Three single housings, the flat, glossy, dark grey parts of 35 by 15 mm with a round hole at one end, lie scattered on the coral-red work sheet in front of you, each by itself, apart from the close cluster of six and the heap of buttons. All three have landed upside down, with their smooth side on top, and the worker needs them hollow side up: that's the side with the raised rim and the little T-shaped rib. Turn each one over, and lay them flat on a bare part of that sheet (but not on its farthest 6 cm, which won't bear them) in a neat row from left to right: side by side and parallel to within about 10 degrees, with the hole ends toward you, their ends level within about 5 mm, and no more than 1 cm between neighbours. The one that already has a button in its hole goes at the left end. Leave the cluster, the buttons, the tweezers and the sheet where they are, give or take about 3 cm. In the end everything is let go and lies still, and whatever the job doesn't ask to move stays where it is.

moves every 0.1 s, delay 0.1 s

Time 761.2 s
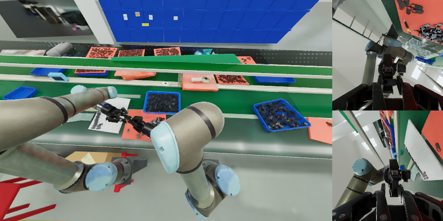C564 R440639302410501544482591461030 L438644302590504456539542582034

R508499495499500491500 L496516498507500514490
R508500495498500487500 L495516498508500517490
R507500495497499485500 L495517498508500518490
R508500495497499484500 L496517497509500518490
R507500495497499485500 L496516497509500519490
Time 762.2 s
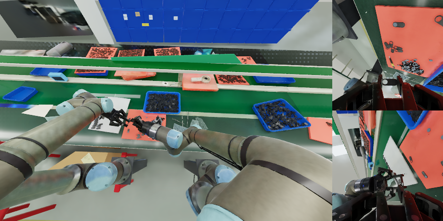C564 R446641298420546539525584452030 L434659300571562465517533593034

R507499494497498485500 L496516498509500519490
R506499494496497485500 L495516498509500518490
R506500493496497485500 L495516497509500519490
R506500494496497484500 L495516497509500519490
R506500493497497484500 L496516497509500519490
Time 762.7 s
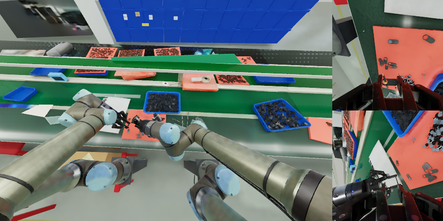C564 R450642295433567533546572448030 L431666299548584476508523597034

R506499494496497484500 L496516498509500518490
R506500493496497485500 L496516498509500519490
R507500494496497485500 L495516498509500519490
R507500493496496485500 L495516498509500519490
R506499493495496485500 L495516499509500518490
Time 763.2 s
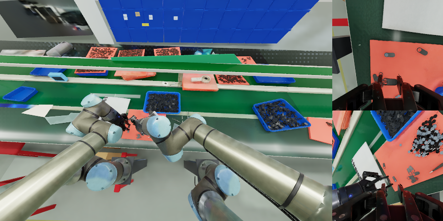C564 R453642293451584524565554446030 L429673298520597490503510599034

R506500493495496485500 L496516499508500517490
R506500493495497486500 L496516498507500514490
R506501493496497487500 L497515498505500510490
R503500495497498492500 L498510499503500505490
R503501496498498495500 L499509499
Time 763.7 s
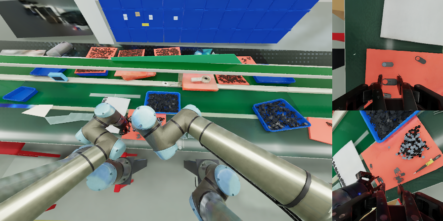C564 R455642290469594516577535446030 L428680298501600500502500600034

R503501496499499497500 L499509499
R504501496499499496500 L498510498
R503500496 L498509499
R502500496 L498509499
R502500496 L499509499
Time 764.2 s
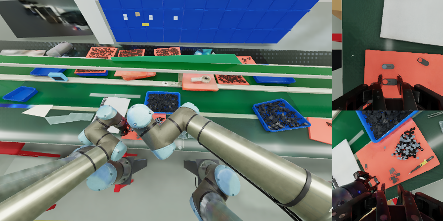C564 R457643288473595514579530446030 L427684297501600500502500600034

R502500496 L499508499
R502500497 L499508499
R502500497 L499507499
R502500497 L499506499
R502499497 L499505499
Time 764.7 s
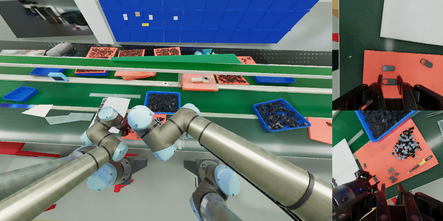C564 R458643287473595514579530446030 L427687297501600500502500600034

R502500497 L499505499
R502500497 L499505499
R501500497 L499504500
R501499498 L500504500
R501499498 L500504500
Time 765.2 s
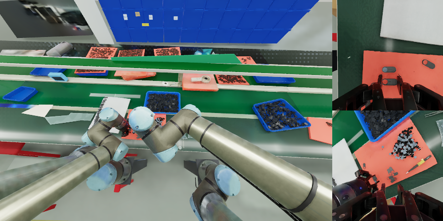C564 R458643286473595514579530446030 L427688297501600500502500600034

R501500498 L500504499
R501500498 L499503499
R501500498 L499503499
R501499498 L500503500
R501500498 L500504500
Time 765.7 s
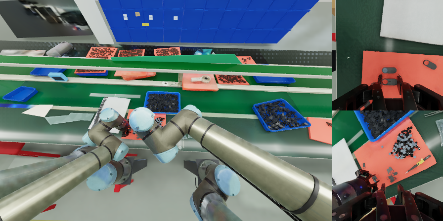C564 R459643286473595514579530447030 L426690297501600500502500600034

R501500498 L500504500
R501500498 L499504499
L499503499
R501500498 L499503499
L500502500
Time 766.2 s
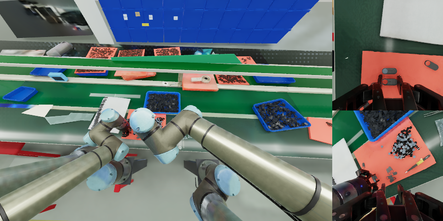C564 R459644285473595514579530447030 L426691297501600500502500600034

hold
hold
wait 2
L500502500
L499503500
L499503499
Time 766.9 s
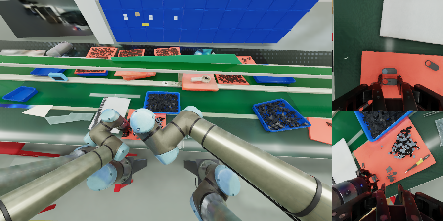C564 R459644285473595514579530447030 L426692297501600500502500600034

L498502499
hold
hold
L500501500500500501514
L499501500500500501514
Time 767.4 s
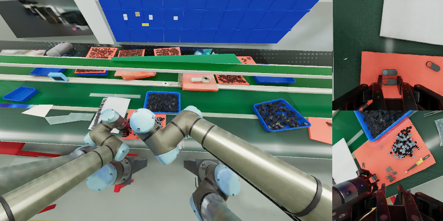C564 R459644285473595514579530447030 L426692297500600500502500600034

L500501500500500500514
L500500499500500500508
L499492500
L497484502499500500500
L496480504497500494500
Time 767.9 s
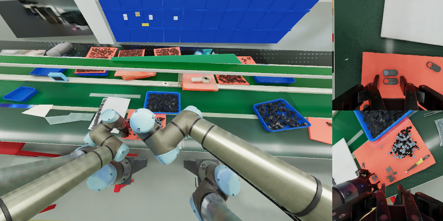C564 R459644285473595514579530447030 L425690296500600500502500600047

L497482504495500488500
L496484504493500483508
L496484505491500481508
L494484505490500480507
L494484505490500480500
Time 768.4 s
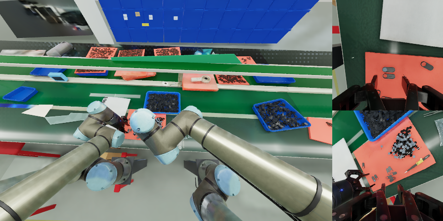C564 R459644285473595514579530447030 L423682298524596487504512599055

L493483506491500480500
L493483506491499480500
L492482507491499480500
L491481507491500480500
L490480508491500480500
